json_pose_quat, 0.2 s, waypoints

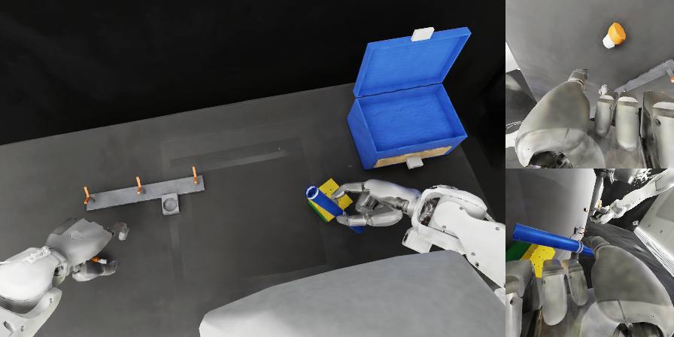R 372 -166 118, -13 93 -36, -88 6 48, 20, tips -40 -81 196, -37 -107 195, -19 -77 100, 0 -79 94, 19 -84 81. L 398 306 75, 1 -10 -99, 95 -32 4, 44, tips -48 72 198, -44 124 199, -17 76 101, 2 78 95, 22 81 85. Camera 191 52 875, 38 -8 -92, -20 -98 0
{"right": {"position": [0.372, -0.166, 0.118], "rotation": [0.245, -0.456, 0.686, 0.512], "gripper": 0.020, "thumb": [-0.040, -0.081, 0.196], "index": [-0.037, -0.107, 0.195], "middle": [-0.019, -0.077, 0.100], "ring": [0.000, -0.079, 0.094], "little": [0.019, -0.084, 0.081]}, "left": {"position": [0.398, 0.306, 0.075], "rotation": [0.045, 0.812, 0.582, -0.024], "gripper": 0.044, "thumb": [-0.048, 0.072, 0.198], "index": [-0.044, 0.124, 0.199], "middle": [-0.017, 0.076, 0.101], "ring": [0.002, 0.078, 0.095], "little": [0.022, 0.081, 0.085]}}

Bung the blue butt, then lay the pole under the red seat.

{"right": {"rotation": [0.245, -0.456, 0.685, 0.512], "gripper": 0.000, "thumb": [-0.040, -0.080, 0.196]}, "left": {"position": [0.396, 0.351, 0.060], "rotation": [0.047, 0.795, 0.603, -0.051], "gripper": 0.047, "index": [-0.044, 0.123, 0.199]}}
